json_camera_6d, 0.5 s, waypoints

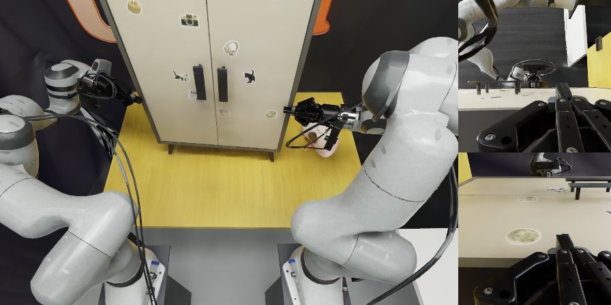R 202 -148 954, -98 -16 15, -4 -54 -84, 0. L -326 -189 986, 88 41 -23, -2 52 85, 0. Camera 1139, -1 -53 -85
{"right": {"position": [0.202, -0.148, 0.954], "rotation": [-0.212, 0.824, -0.525, -0.043, -0.545, -0.838], "gripper": 0.000}, "left": {"position": [-0.326, -0.189, 0.986], "rotation": [-0.466, 0.749, -0.472, -0.022, 0.523, 0.852], "gripper": 0.000}}

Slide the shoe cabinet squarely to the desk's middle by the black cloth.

{"right": {"position": [0.211, -0.168, 0.963], "rotation": [-0.231, 0.825, -0.516, -0.043, -0.539, -0.841], "gripper": 0.000}, "left": {"position": [-0.304, -0.212, 0.999], "rotation": [-0.432, 0.765, -0.477, -0.020, 0.520, 0.854], "gripper": 0.000}}
